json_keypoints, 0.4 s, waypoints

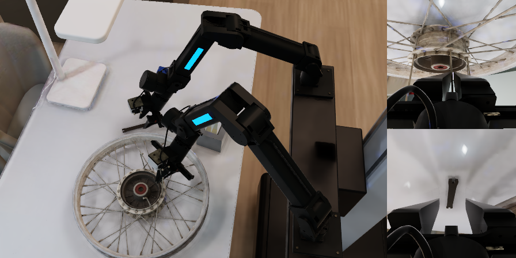R 537 -132 28, 48 29 -83, -51 86 0, 40. L 424 124 122, 45 60 -66, -78 62 3, 1. Camera 246 607 1218, 8 -52 -85, -99 -15 0
{"right": {"points": [479.0, -167.0, 126.7, 552.4, -157.8, 27.5, 521.8, -106.3, 27.8]}, "left": {"points": [370.1, 52.3, 201.2, 416.4, 130.9, 122.5, 432.6, 117.9, 121.9]}}

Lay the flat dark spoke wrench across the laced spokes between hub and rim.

{"right": {"points": [480.7, -167.0, 106.3, 554.6, -159.5, 7.3, 524.4, -107.5, 7.0]}, "left": {"points": [370.3, 52.9, 201.4, 416.7, 131.0, 122.4, 432.4, 118.5, 121.9]}}
